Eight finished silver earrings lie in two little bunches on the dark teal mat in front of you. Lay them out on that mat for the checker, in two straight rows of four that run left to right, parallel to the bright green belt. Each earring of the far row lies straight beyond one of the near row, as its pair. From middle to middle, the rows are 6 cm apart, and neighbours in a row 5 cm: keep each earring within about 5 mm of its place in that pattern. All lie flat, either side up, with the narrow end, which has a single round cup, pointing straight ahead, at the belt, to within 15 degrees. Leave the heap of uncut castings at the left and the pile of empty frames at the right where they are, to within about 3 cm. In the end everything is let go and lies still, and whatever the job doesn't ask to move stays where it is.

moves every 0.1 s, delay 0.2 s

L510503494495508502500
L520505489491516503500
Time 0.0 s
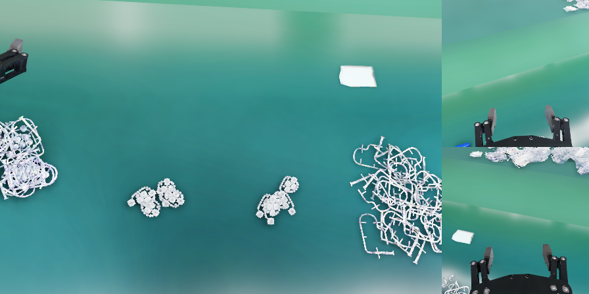C565 R625643344475558578594497533071e626637221 L468644332519558579598497479071e483637215

L530509483486526507500
L539511479483533510500
L539513478484535514494e427456525
L538514478485535516494e438450535
L536519476487535520494
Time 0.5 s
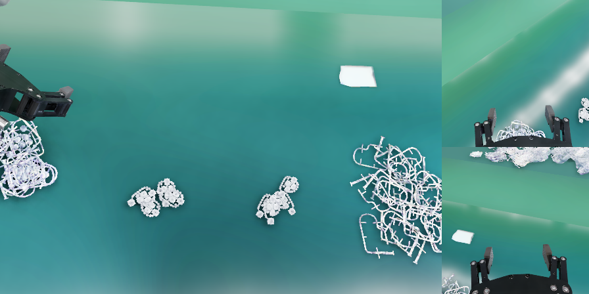C565 R625643344475558578594497533071e626637221 L484648324541575551581496441070e462628220

L538518478490536520500
L539520478493536520500
L537521480495536522500
L539522480498536522495
L539524481501537522495
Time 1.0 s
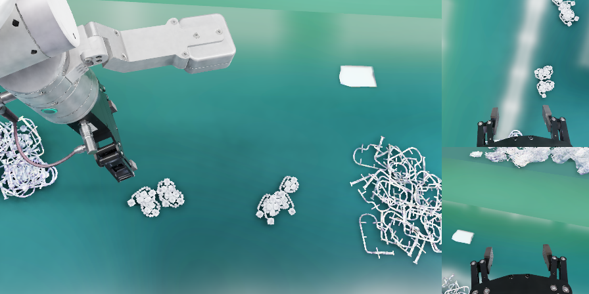C565 R625643344475558578594497533071e626637221 L508660311528596504524498403063e445604245

L534521484503531518495
L527517487504525514500
L514508493502513508500
L504501499501504502500e506493508
L499499502
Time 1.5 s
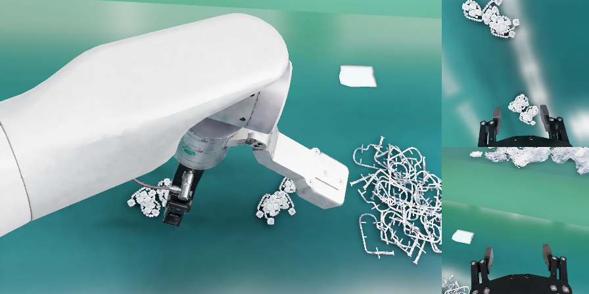C565 R625643344475558578594497533071e626637221 L523669304501600500477500403057e453594266

L498500501
hold
hold
L499506500
L498511499
L497513497
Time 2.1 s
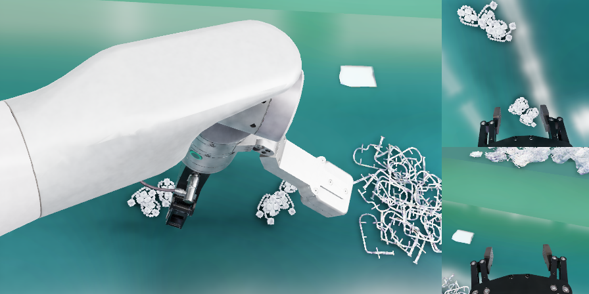C565 R625643344475558578594497533071e626637221 L523670304501600501476501403057e454592268

L497512498499499501500e501492504
L498508499e501487507
L497504502
L499505501
L500506500
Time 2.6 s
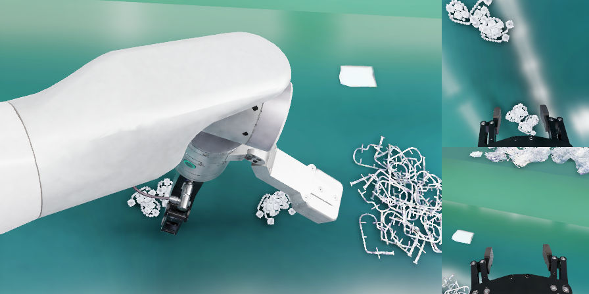C565 R625643344475558578594497533071e626637221 L522675303500600500476500403057e455590269

L501505499e502490505
L501504499e502487506
L498502502
L499503501
L500503500
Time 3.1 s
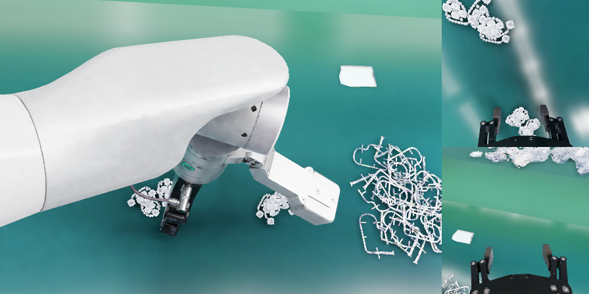C565 R625643344475558578594497533071e626637221 L522677303500600500476500403057e455588270

L500502499
L500502498e501495502
L500502499e501495503
hold
hold
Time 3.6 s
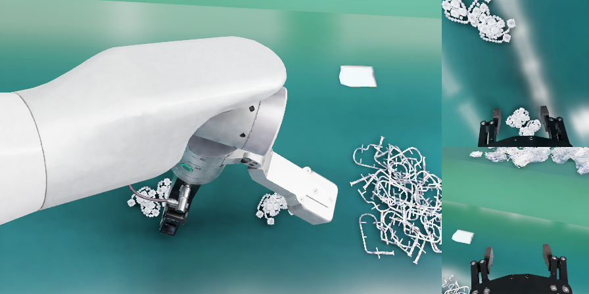C565 R625643344475558578594497533071e626637221 L522677303500600500477500403057e455587270

hold
hold
L500499499
L500497499
L500498499500500500470
L500499501500500500470
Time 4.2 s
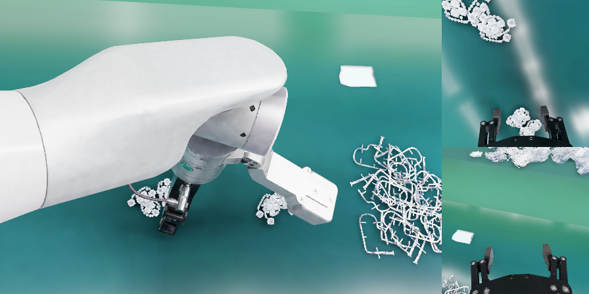C565 R625643344475558578594497533071e626637221 L522677303500600500476500403057e455586271

L500499501500500500468e501493503
L500499501500500500483e501493503
L499499502501500500485
L500499501501500500485
L501500500500500500485
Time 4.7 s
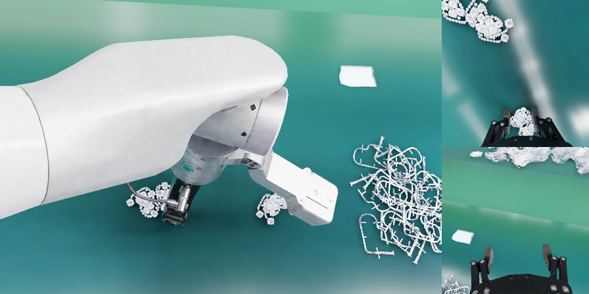C565 R625643344475558578594497533071e626637221 L522677303500600500476500403030e456585271

L501495500
L500489501
L500479501
L500472501
L500481502
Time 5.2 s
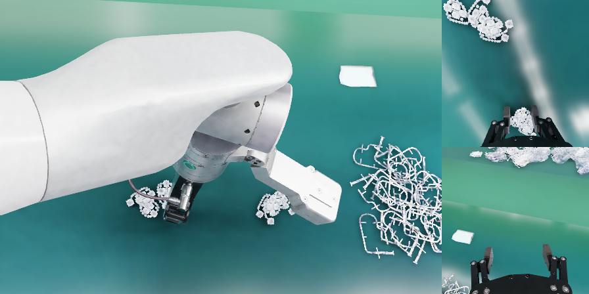C565 R625643344475558578594497533071e626637221 L522674303500600499476499403030e455583272

L500493502e499490502
Le500493502
hold
hold
hold
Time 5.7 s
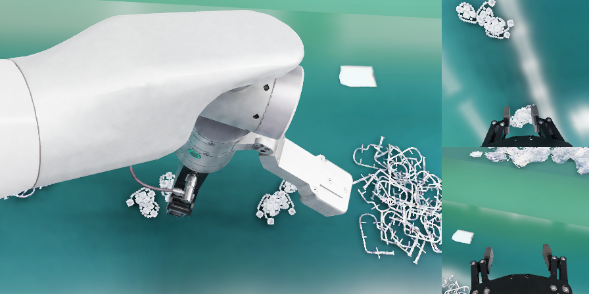C565 R625643344475558578594497533071e626637221 L522668303500600500476500403030e454578272

L497500509500510500490
L493500519500520500490
L486500533501531500490
L483500539501540500490
L481503542501542501490e513482510
L482506542500541501490e517486512
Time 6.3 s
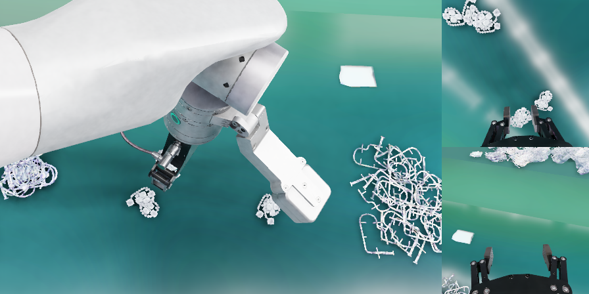C565 R625643344475558578594497533071e626637221 L518669314501600500435501424030e457574275

L483509539501537501490
L485513534501532501490
L489513523500522501490
L493512514499514500490
L497510506499507500490
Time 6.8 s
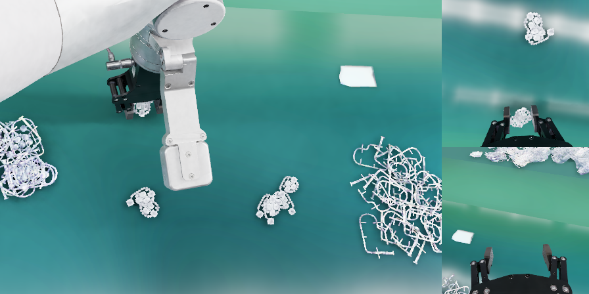C565 R625643344475558578594497533071e626637221 L511673330500600501403500474030e463571279

L498510501
L500506499
L500503499
hold
hold
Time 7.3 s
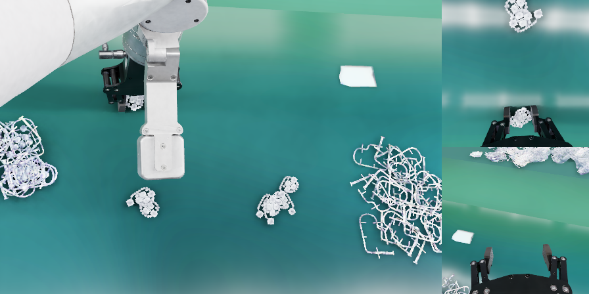C565 R625643344475558578594497533071e626637221 L509676333500600500401500484030e466573280

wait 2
L499500500500511500490
L498499501500522500490
L497497503500534500490
L497496504500542500490
L498497503500544500490
L500498502500545499490
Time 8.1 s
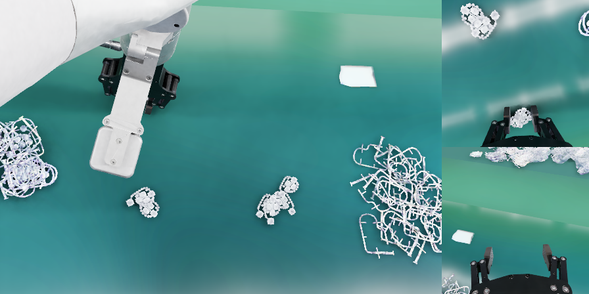C565 R625643344475558578594497533071e626637221 L508676334499600500405499532030e467572281

L498499501499550500490
L495499500498557501488e519464509
L492498499498564502500e521462509
L487498496498568505500e518468506
L500500500500500500500
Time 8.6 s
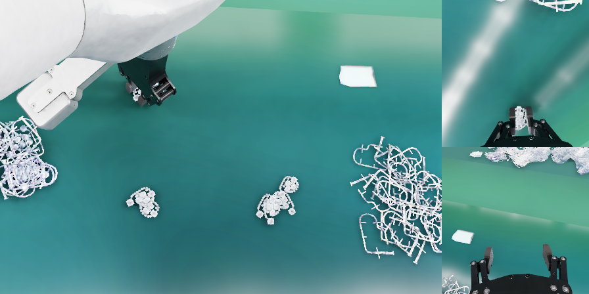C565 R625643344475558578594497533071e626637221 L510677337504600503439500579015e469570282

L500500500500500500500
L500502495498516500500
L495499499500508502500
hold
hold
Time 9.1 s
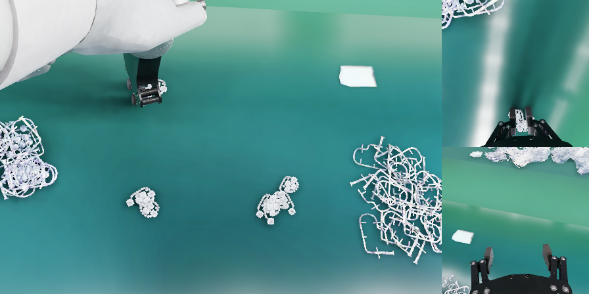C565 R625643344475558578594497533071e626637221 L509677337503600502469499595014e471565283

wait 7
L500496500
L500491500
L500485500498499502532
L500482499497499503532
L501489501499500502521e502498501
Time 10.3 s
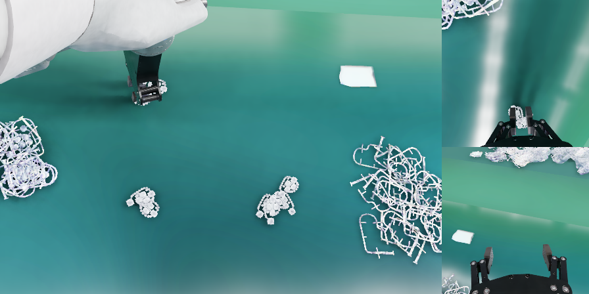C565 R625643344475558578594497533071e626637221 L509674336502600501469499595024e471563283

L500497501500500501505e499503500
L502501498
L502501498
hold
hold
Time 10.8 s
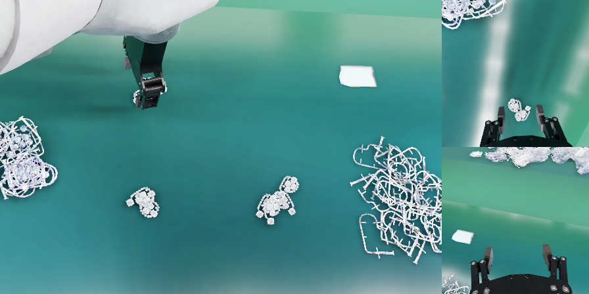C565 R625643344475558578594497533071e626637221 L509671337500600500469500595045e471563283

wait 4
L501504498499490500494
L502508497499480500494
L503511496499476499489
L503512495500475499492
L502512496500486499495
L502512497499497499500e507499503
L500508501e511491504
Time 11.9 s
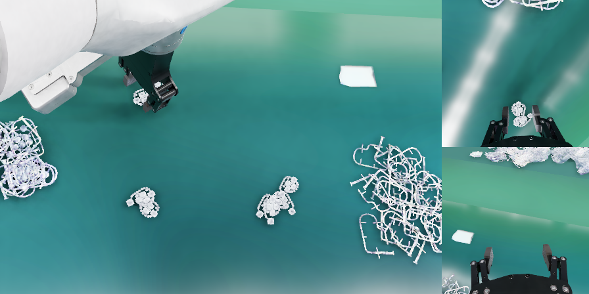C565 R625643344475558578594497533071e626637221 L510675335500600500438500579033e470570282

L500500500500500500500
L500500500
hold
hold
hold
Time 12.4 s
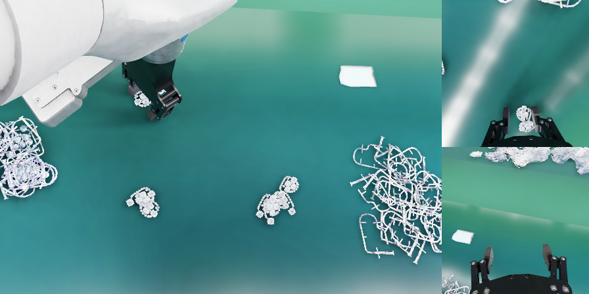C565 R625643344475558578594497533071e626637221 L512677334502600498436503577032e471569283

hold
L499502500
hold
Le503496501
Le503496501
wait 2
L497502502501501501495
L494502505502501503495
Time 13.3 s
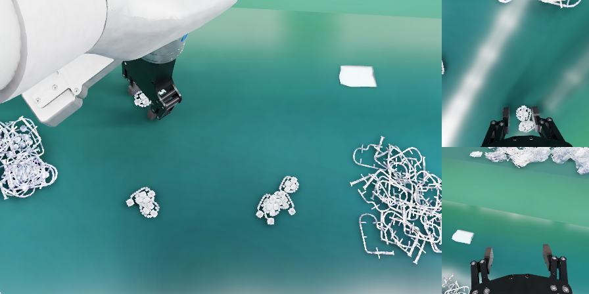C565 R625643344475558578594497533071e626637221 L512677334502600498436503577032e472569283

L495502503502501502484
L497502501501500501486
L498501500500500500491e503496501
L499501500500500500494e504496501
L499500500500500501494
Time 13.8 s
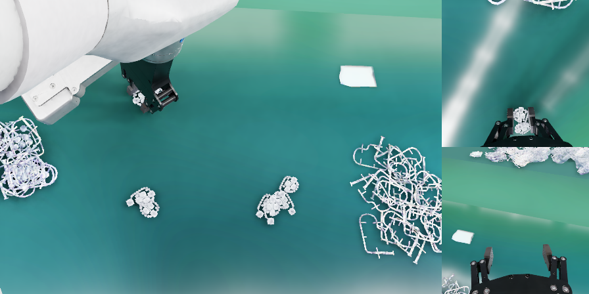C565 R625643344475558578594497533071e626637221 L511678335501600500437500577020e472568283

L499500500500500501494
L499495500500500500504
L500489500
L500477501
L501468502
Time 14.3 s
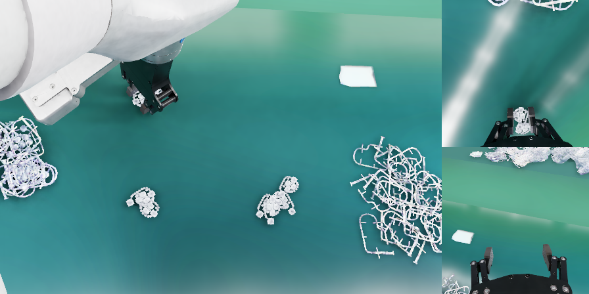C565 R625643344475558578594497533071e626637221 L510677335500600500437500578020e473567284

L501478503e501481499
L501491503e504489500
L499498501
L500498501
L500498501
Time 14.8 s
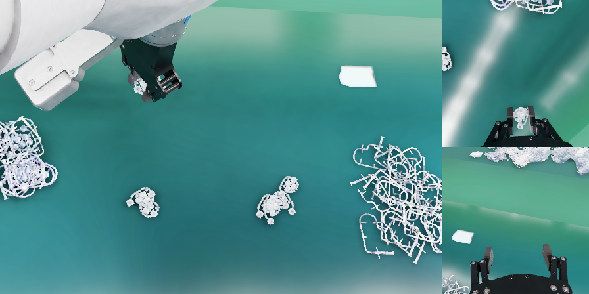C565 R625643344475558578594497533071e626637221 L510669335500600500437500577020e471560283

L500498502
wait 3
L500500493500487500500
L500500486500474500500
L501504475499461499500e487497495
L500505469499449500500e491486495
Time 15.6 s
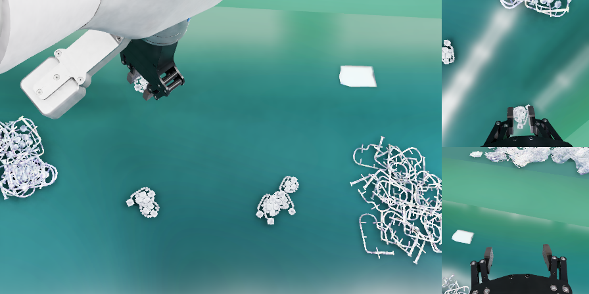C565 R625643344475558578594497533071e626637221 L510668333500600501423499564020e469561282

L495509468499444502500e489490494
L490515463497440503500e483501492
L489518466496452503500
L492519473496470502500
L498514488498489500500
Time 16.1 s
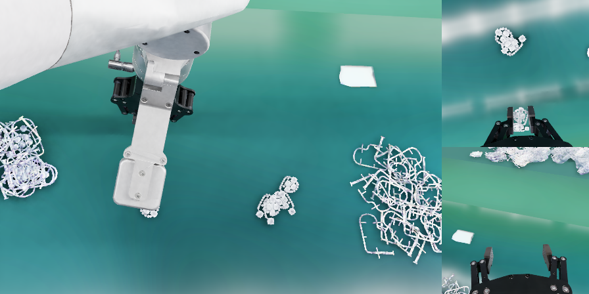C565 R625643344475558578594497533071e626637221 L511672322500600501400501492020e464561279

L499510495
L499506499
L500503499e498506499
L500502499e498505499
L500501498
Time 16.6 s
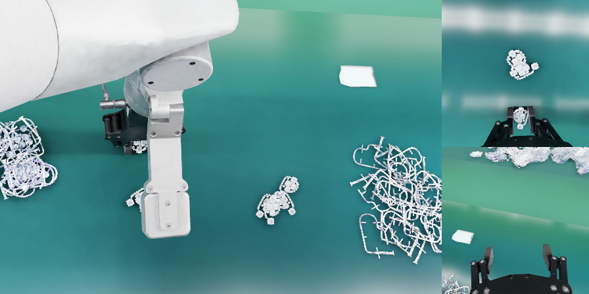C565 R625643344475558578594497533071e626637221 L511677319500600500402500483020e462564279

L500501499
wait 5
L500501500
L500502500
L500502500500500500514
L500501500500500500511
L500500500500500500507
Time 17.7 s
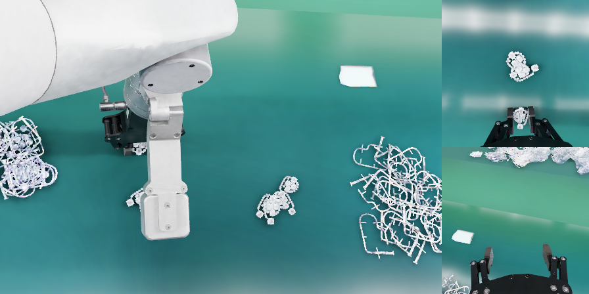C565 R625643344475558578594497533071e626637221 L511677319500600500402500482022e462565278

hold
L499494500
L500487500
L504482522501512500507
L509481543501525500507
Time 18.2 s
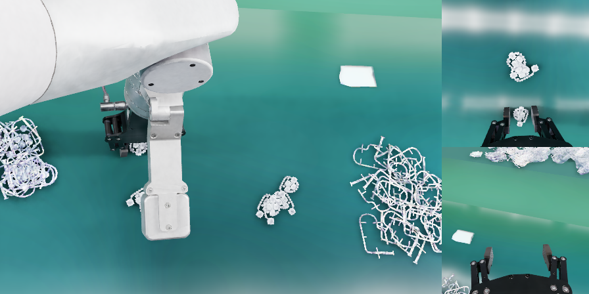C565 R625643344475558578594497533071e626637221 L511676318500600499402500483031e463565279

L512488555501530500512
L513495555501531500509e538523514
L508500530500516500506e522519508
L505502507
hold
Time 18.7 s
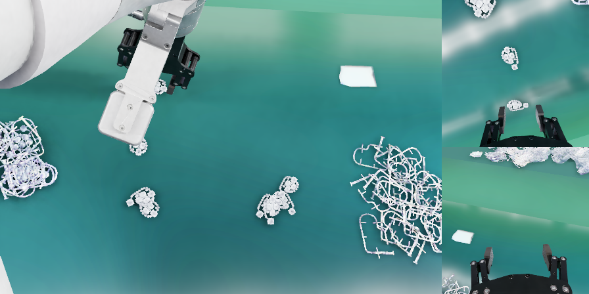C565 R625643344475558578594497533071e626637221 L514670339499600500404499527044e474567284

hold
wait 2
L501509499
L501517499
L501517498
L501511499
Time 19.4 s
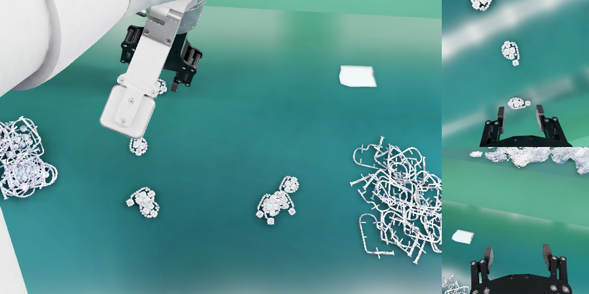C565 R625643344475558578594497533071e626637221 L514673340500600500404500528045e476570285

L500506500500500500494
L500504501500501500494e505495502
L499502501500500500483e505494502
L498501501501500501486
L499501499500500500492
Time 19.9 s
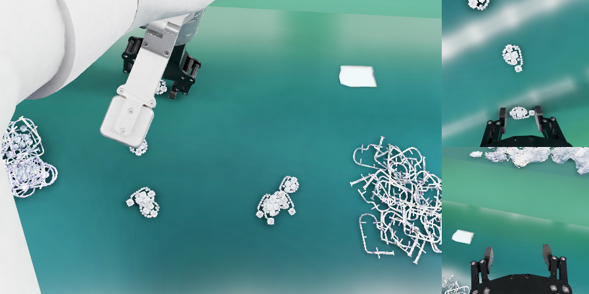C565 R625643344475558578594497533071e626637221 L515677340500600500404500528036e478572285

L500500499500500500493
L499500499500500500493
L499500499500500500493
L499495500
L499489500
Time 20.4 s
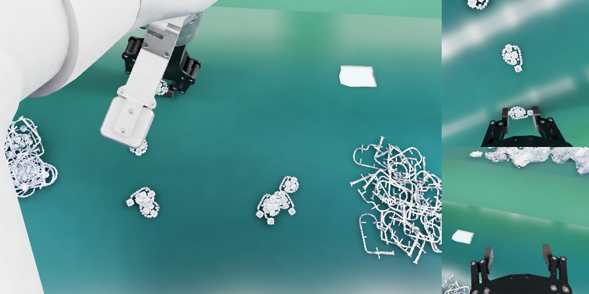C565 R625643344475558578594497533071e626637221 L515677340500600500404500528034e478571285

L500478502
L500470502
L500479503
L500491503
L500498501
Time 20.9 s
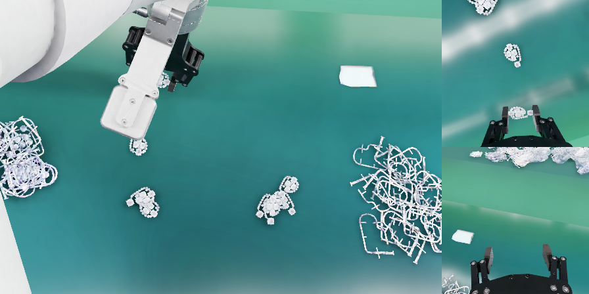C565 R625643344475558578594497533071e626637221 L515670340500600499404500528034e476566285

L500498501
L501498501
L501498501
L501498501
hold
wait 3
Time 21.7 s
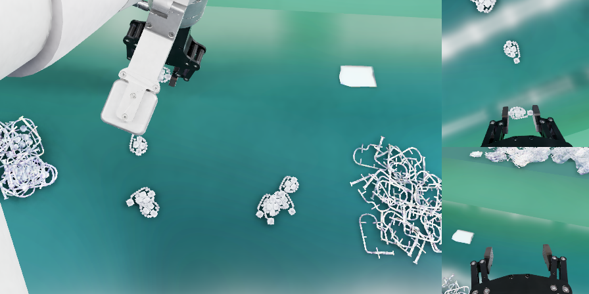C565 R625643344475558578594497533071e626637221 L515668340500600500404500528034e476565285

L498500499500511500490
L497500497500521500490
L496502493499532500504
L495503491499542500500
L493506489498549500490e506476500
L489507488498556501490e508471501
L485510486498556503504e506479500
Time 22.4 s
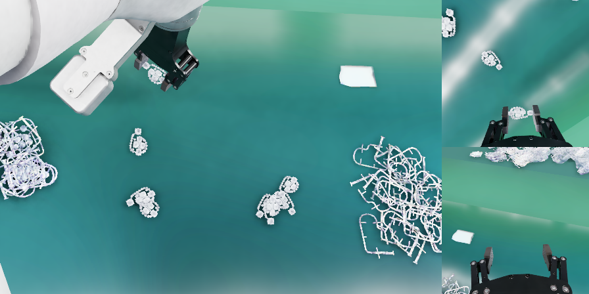C565 R625643344475558578594497533071e626637221 L514669340501600502425500566034e474565284

L484514485498550504500e502491500
L490514490499530502490
L496511495499516501490
L497510497499507501504
L499510498e493515499
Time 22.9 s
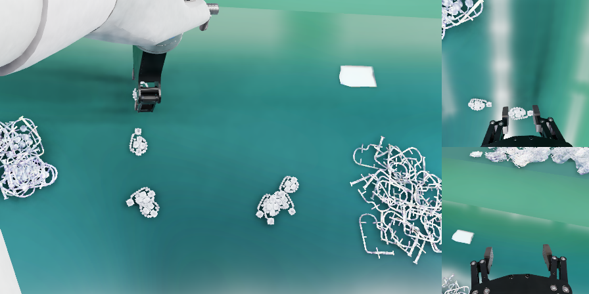C565 R625643344475558578594497533071e626637221 L510674336500600500492500600034e475560284

L499507498499500500490e492514499
L501504497
L500501499500500500504
hold
L500501499500500500490
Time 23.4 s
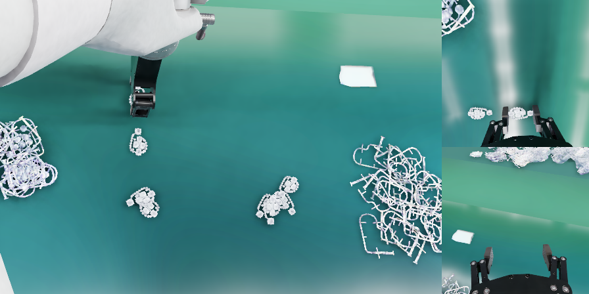C565 R625643344475558578594497533071e626637221 L509676335500600500494500600034e474563284

hold
L500501500500500500504
L500502501
L499503502500500500490
L500502502500501500514
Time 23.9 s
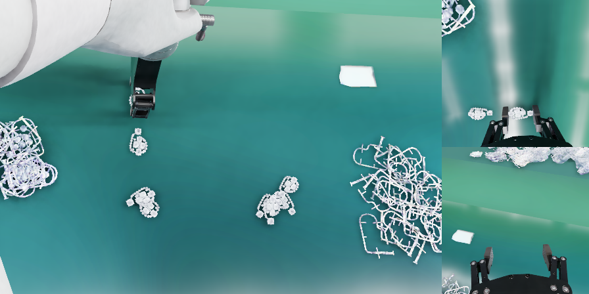C565 R625643344475558578594497533071e626637221 L509677335500600500493500600034e474563284

L500501500500501500511
L500500500500500500508
hold
L499493500
L499487500
